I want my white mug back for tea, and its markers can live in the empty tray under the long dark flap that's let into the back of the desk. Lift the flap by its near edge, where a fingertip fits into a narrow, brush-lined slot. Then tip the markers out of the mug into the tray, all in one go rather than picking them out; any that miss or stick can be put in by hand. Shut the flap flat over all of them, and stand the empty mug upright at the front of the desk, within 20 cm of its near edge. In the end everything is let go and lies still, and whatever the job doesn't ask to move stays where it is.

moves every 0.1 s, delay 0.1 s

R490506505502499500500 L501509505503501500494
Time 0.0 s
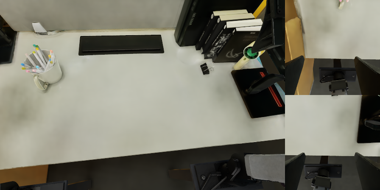C564 R585570317495589545599500511087 L409566300496588547600500508087

R481511509504497500500 L502517509505502500494
R471515511506497500491 L504525510507503500484
R466513510508497501491 L506524510509504500487
R466511509508498501495 L508523509510505499492
R467512509508499501494 L510524510510505499488
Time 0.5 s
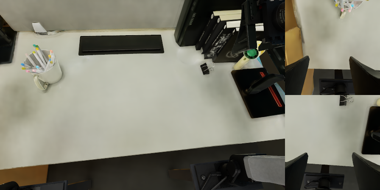C564 R575578323492587549598499518078 L408576305495584554600501507069

R467513511508499501494 L510526510510506499488
R468513510508499501500 L511526510510506498493
R469512510508499501494 L511526509511506498491
R468512510508499501494 L511525508512507498492
R469511511508499501500 L511525506512507498495
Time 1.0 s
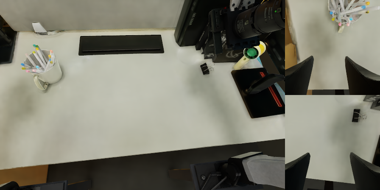C564 R559587330487581557597497526067 L409591312497574567600501503050

R469513512508499501494 L510522505513507498495
R469515513508499500494 L510521503513506498495
R468518513507499500500 L510519502513506499500
R468521514505499500494 L508517500513506498500
R469523515505499500494 L506516498512505498500
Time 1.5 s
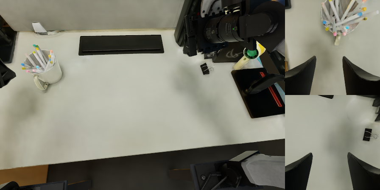C564 R545594337483573566595495531059 L411601315502560580600500497046

R470522515505499500500 L506515497512505498500
R470522515505498499495 L506514497513505498500
R469522516505498499495 L506514497513505498500
R469522516506498499500 L507514496512505498500
R470523517505498499495 L507514496512505498500
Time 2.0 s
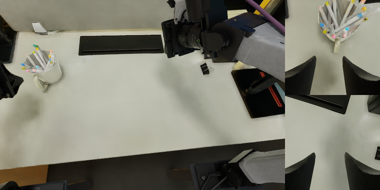C564 R531603345478567571593492536052 L412609315505545589600501494046

R472524518505498499495 L507514496513505497500
R473524519505498499500 L506514495512504497500
R477524521504498499500 L507516494511504496500
R481522521503498498500 L507517495509504496500
R485518521503499498500 L506518494506503495500
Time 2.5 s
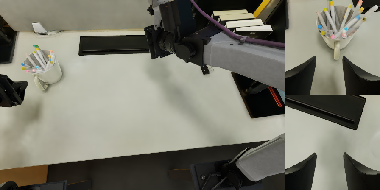C564 R521615353476563574592490538047 L412613315507525597600503491046

R487506518504499500500 L506514494503503495500
R488496520505499501500 L505510495503503496500
R489490521505500502500 L504507497504502497500
R491491521505500502500 L504508496503502497500
R493492519504500502500 L504508496502502497500
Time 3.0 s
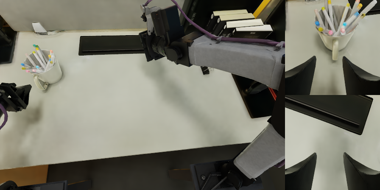C564 R519621358477564573591488539047 L413617315509518598600502490046

R494492517503500502500 L503506496502502497500
R494490516504500502500 L503505497502502497500
R495490517504500502500 L503505497501501498500
R495491518504500502500 L503505497501501498500
R496492519503500503500 L503504497502501498500
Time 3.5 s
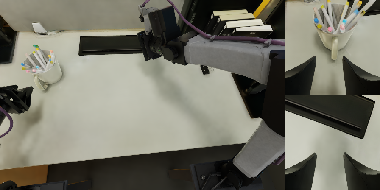C564 R518623360477564573591487540047 L413618314510515598600501490046

R497490516503500503500 L503504497
R497488514503500503500 L503504497
R496486512504500503500 L502501497
R495486512504500503500 L502500498
R496487511504500503500 L502500498
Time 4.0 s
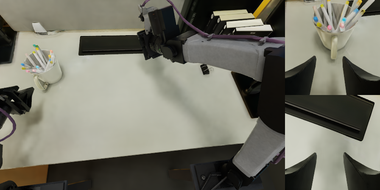C564 R518624361477564574591487539047 L413619314510514599600500490046

R496488511503500502500 L502500498
R498490509503500502500
R499494506
hold
hold
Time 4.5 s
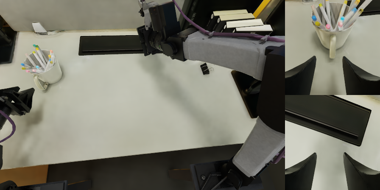C564 R517621364476561576591488539047 L413619313511514598599499489046

hold
L501506509
L503513517
L505525526
L505525534
L499514529
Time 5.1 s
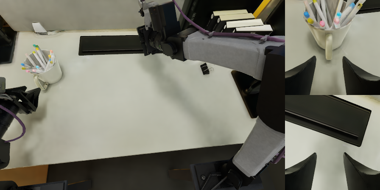C564 R517621364476561576591488539047 L416626319514514598599499486046

L497509525501497500500
L497504526502497501500
L499504526
L498501523502497501500
L497498518502497501500
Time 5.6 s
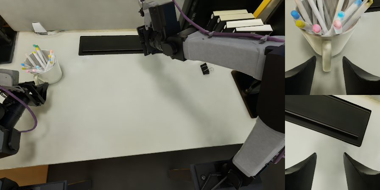C564 R517621364476561576591488539047 L417631326514515598599498486046

L497498515502497501500
R500500500500498498500 L497497512502498501494
R500501501500495495500 L498498509501498501494
R500502502501491491500 L498496509502498501491
R501504502500487488500 L498496509502498501494
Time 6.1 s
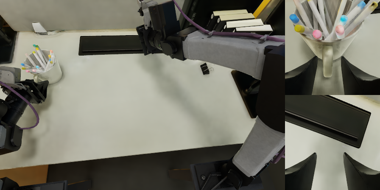C564 R516620365475560576589485542047 L417631328513515598599498487038

R502506502500485486500 L498496508502498501491
R501505502501484485500 L498497506501499501494
R501505502501484485500 L498498504501499500492
R500505502501483485500 L499499503500499500495
R500505502501483485500 L499499502500499500472
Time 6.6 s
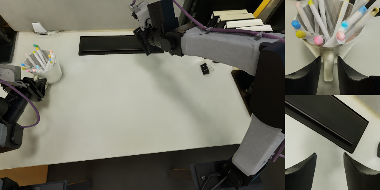C564 R517621367471564571576470558047 L417631330512514598599499488025

R501505502501483485500 L500499501500500500475
R501504502501483485500 L499499501500500500488
R501504502501483485500 L500499500500500500488
R501504502501483485500 L500489500500500500488
R500505502501483485500 L500479499
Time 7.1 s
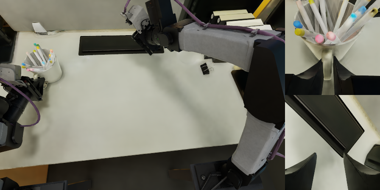C564 R517622369469569566556457571047 L417631330512515598599498488013

R500505502501483486500 L500464498
R501505502501484486500 L501452499504500501490
R501505501501487489500 L501450502508501502490
R501505501501487489500 L510445511511500503490
R501506501500486488500 L519442519511500503490
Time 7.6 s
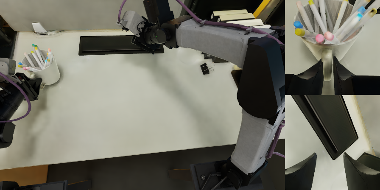C564 R516623371469572562535448578047 L417625327510524597600496491013

R501505501500489491500 L517447519512500503490
R501506502500489490500 L519449524514498502490
R501507502500488489500 L523455528513496502490
R501506501500490491500 L519461524511496501490
R501508502500489490500 L522467526510496501490
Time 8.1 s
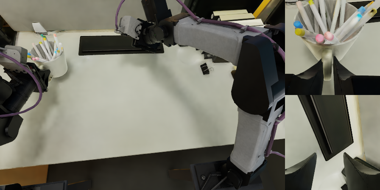C564 R516624372469575558516444581047 L430618333512522597599499488013

R501509503500488489500 L523474527509495500490
R501508503500489491500 L519478525508494500490
R502512504499490491500 L520479524508495499490
R501513505499491492500 L517476524509494499490
R500514506499491493500 L517474525510495499490
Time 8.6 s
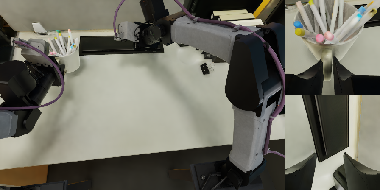C564 R516627375471578556500442581047 L440620339509524597600501491013

R501513502499493494500 L512472521511496499490
R501512502498496496500 L508476518511496498490
R501511502498498498500 L505479516510496498490
R501511503 L506482515509497498490
R502512502 L506481514508498498490
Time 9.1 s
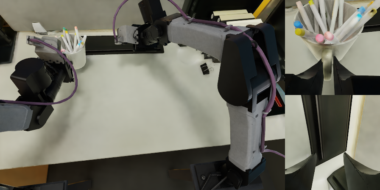C564 R516630378471579554493442581047 L444622342505523597600502494013

R501510501 L505477514509499498490
R500509501 L504476513510499498490
R499508502 L503478512510499498490
R499508502 L503480511509499498490
R500508502 L502479510508500498490
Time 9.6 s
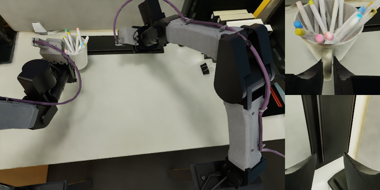C564 R516633379472580554493443582047 L445624343504522597600502495013

R500507501 L502477510509500498490
R500505501 L502475510509500498490
R500503500 L502475510509500498490
R500503499 L502476509508500498490
R500503499 L502476509508500498490
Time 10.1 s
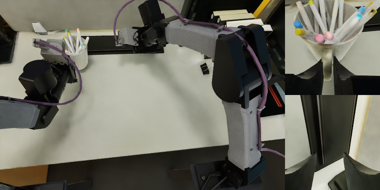C564 R516634380472580553493443582047 L445623343504521598600502495013

R500503499 L502478508507500498490
R500503498 L501482506506500498490
R500503499 L501487503504500499490
R500502499 L500492501
R500502499 L500494501
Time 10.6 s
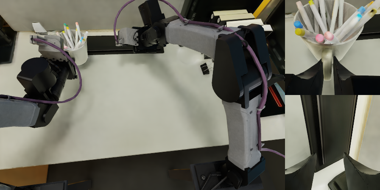C564 R516635380471580553493443582047 L445620345505516599600501495013

L500494501
L500494501
L500494500
L500495500
L500497500
hold
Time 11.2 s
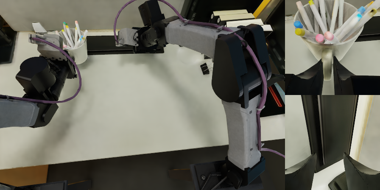C564 R516635379471580553493443582047 L445618345505515599600500495013

hold
hold
R499506505
R498512511
R499515511
R500516508
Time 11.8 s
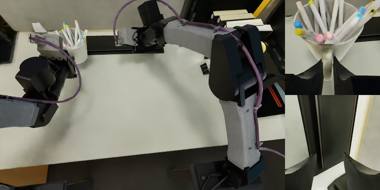C564 R516638382472580552493444582047 L445618345505515599600500495013

R499512507
R498508508
R499511507
R500514506
R501515506
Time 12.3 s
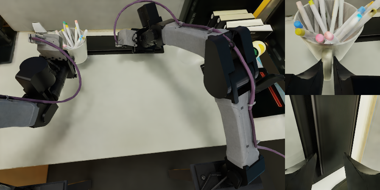C564 R515641385471579554493442581047 L445618345505515599600500495013

R501513505
R500509504
R499506504
R499503505
R500499506
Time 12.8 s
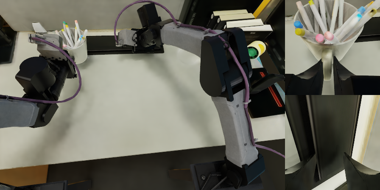C564 R515643387472580553493444582047 L445618345505515599600500495013

R500495507
R500491508
R500487508
R500482509
R500478509504500501500
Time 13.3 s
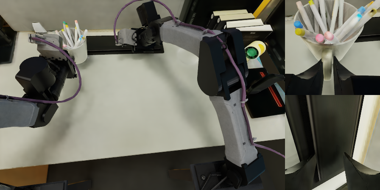C564 R515643387472582550492446584047 L445618345505515599600500495013

R500476509504500501500
R500475510504500501500
R500473511505500501500
R500475511505501501500
R500476511505501501500
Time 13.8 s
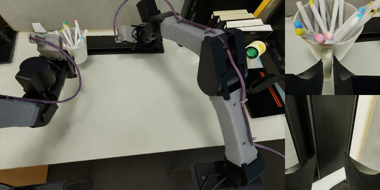C564 R515640387472583549492447585047 L445618345505515599600500495013

R500476511506500501500
R500478511506500501500
R500478511507500501500
R500476513509500501500
R500473514511501501500
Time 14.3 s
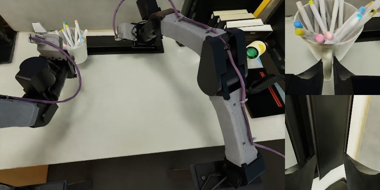C564 R515638387472582549492447584047 L445618345505515599600500495013

R500471515513501501500
R501470514515500501500
R504470510515500500500
R505467509516501499500
R505462509517501500500
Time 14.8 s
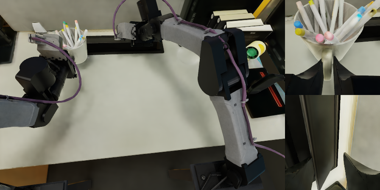C564 R513637392469574559493436577047 L445618345505515599600500495013

R505460512519501500500
R504460513520501500500
R504462514520502499500
R505465514518502499500
R505466515517502499500
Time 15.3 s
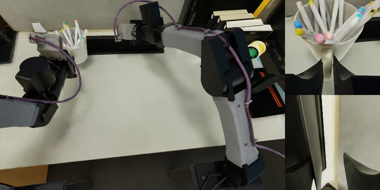C564 R513634398467561572495423563047 L445618345505515599600500495013

R504466517517502499500
R504470515515502498500
R505476514512502498500
R506485511509502498500
R506489511508502498500
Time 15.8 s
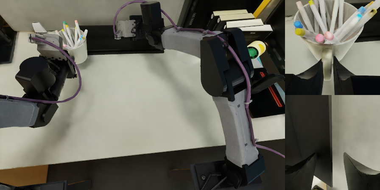C564 R512628402466550580495414551047 L445618345505515599600500495013

R506491510507502498500
R506493509505502498500
R506493507504503498500
R506493506503503499500
R507492504503503499500
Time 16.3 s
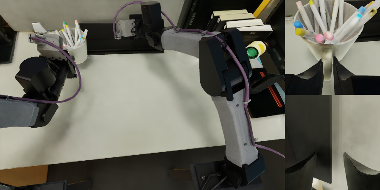C564 R512627404466547581495413548047 L445618345505515599600500495013

R506492503503503499500
R507492503503503499500
R507492503503503499500
R506492503503502499500
R506493503503502499500
R506493503503502499500
R506494502502502499500
R505496501
R505497501
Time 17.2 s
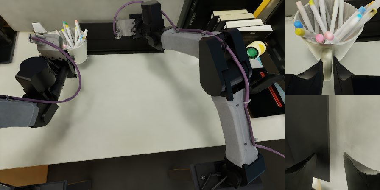C564 R512626404467546582495412547047 L445618345505515599600500495013

R505496501
R505496501
R505496501
R505496501
R505496501
R505496501
R505496501
R505496501
R514492495 L501495503496498506490
R523487489499502499500 L502490507493496512490
R531480482497502501495 L502484510494496516490
R529465478497501505495 L501470514500497516490
R521461477497500507500 L498464516502497514490
R512465477494502513495 L498469515500497516490
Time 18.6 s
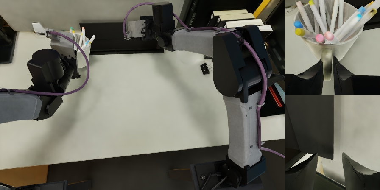C564 R527621400474548583496413549043 L447621347500530595598517495013

R507475476490503519495 L499474515497497519490
R502483477488505523493 L502477515495498521490
R499485478487506525495 L504479517495498522490
R496485480487507526493 L505484518495497523490
R494485480487507527495 L506492519493496524490
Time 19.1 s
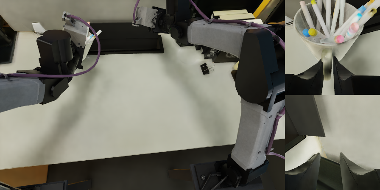C564 R533614394473552581519420558032 L450615352493537593592538492013

R493485481488507528493 L507501517491496526490
R492484482488508528495 L508504517491496526490
R491484482487508528493 L510503518492496527490
R490485482487508528495 L510501518493496527490
R489482484488508528493 L509501517493497528490
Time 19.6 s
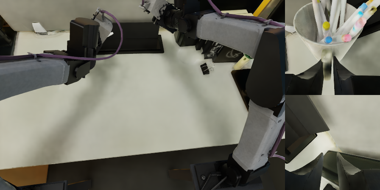C564 R535613389470555578548438562021 L458618360482545588577561484013

R489478485489508528495 L507501515493497528490
R489474486490508528493 L504503513491499528490
R488472486490508529495 L503504512490500529490
R488471486490508529494 L502505511490501529490
R488471486490508529500 L503505511490501529490
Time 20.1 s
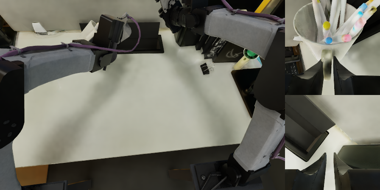C564 R536611386466556575571463559010 L465621366474548584556578472013

R487471487491508528500 L504504508490501530490
R487472486491507526500 L505502507491500530490
R487474486492505523500 L505499505491499530490
R488476487493504521500 L504497503491497531490
R488479489495502517493 L503495502492496531490
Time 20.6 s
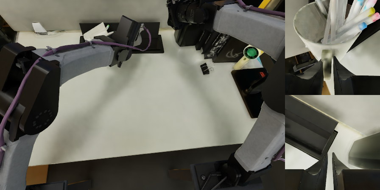C564 R536606383463555575585488551007 L471625370465551579529586457013

R488481489496501514493 L502494501494496531490
R488485489497499510500 L501491500494495530490
R488486490498498508500 L499489498494495529490
R489487490498497506500 L496487497496495528490
R489488490498497505500 L492486496497495527490
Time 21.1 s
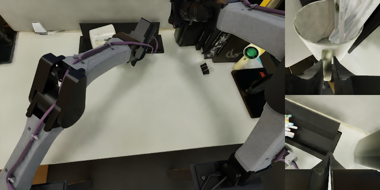C564 R536605382461554575588496548000 L477626373454548575505585448013

R491488493500497504500 L488487494496495527490
R492491496500498503500 L485489492496495526490
R494496497 L480492491496496524490
R496500499 L476494490495496523490
L468496487493496523490
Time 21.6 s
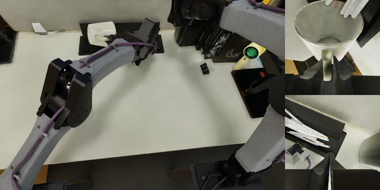C564 R534602381458553574587500550000 L475624373446540574490584446013

L463489485493496522490
L458475486495496518490
L455473486494495517490
L456469485497496511490
L457465483500497506490
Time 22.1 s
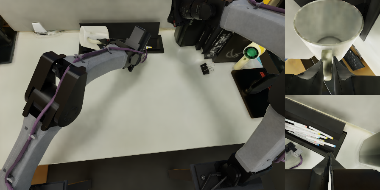C564 R534602381458553574587500550000 L466625371442538573480580443013

L461460481502498499490
L464458481503500495490
R500502500 L470462481504501491490
R500502500 L475469479503502490490
R500502500 L480477479501502489490
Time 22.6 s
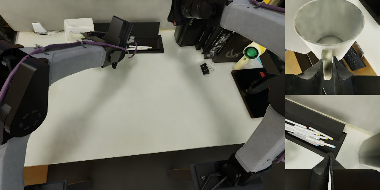C564 R534601381458552574587500550000 L454611366449539577489586450013

R500502500 L483485479500501489490
L485488481500501490490
L487493484500500494490
L488495485499499495490
L488496485499499495490
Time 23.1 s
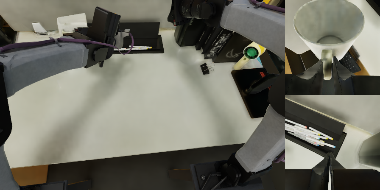C564 R534601381458552574587500550000 L452606362459544580500588452013

L488495484499499495490
L487493484499499495490
L487491484500499495490
L487493485499498495490
L488496487499498497490
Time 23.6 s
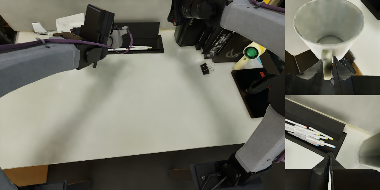C564 R534601381458552574587500550000 L451604359465546582507588453013

L488499489498497499490
L488501489497497501490
L488501490497497502490
L488500490497497503490
L487500490498497503490
